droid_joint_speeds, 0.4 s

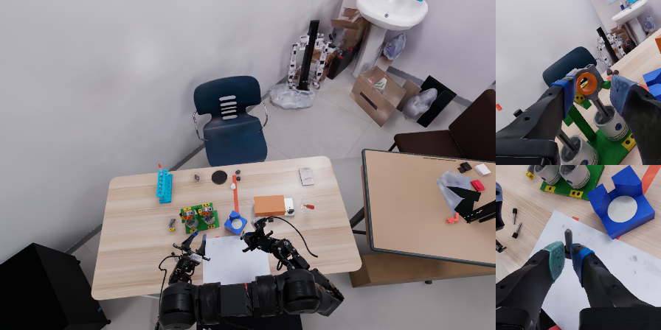R joints -6 35 -29 110 53 1 -36, 247 -28 162, 47 67 -58, 48 -74 -46, 5. L joints 14 -23 7 64 15 4 -62, 275 149 169, 84 -51 21, -33 -77 -54, 29. Camera -42 -37 1251, 50 -3 -87, -11 -99 -2

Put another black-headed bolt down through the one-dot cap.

[0.04, -0.02, 0.27, -0.08, 0.70, -0.11, -0.40, 1.00, 0.19, -0.08, 0.17, 0.41, 0.52, 0.35, 0.34, 0.69]
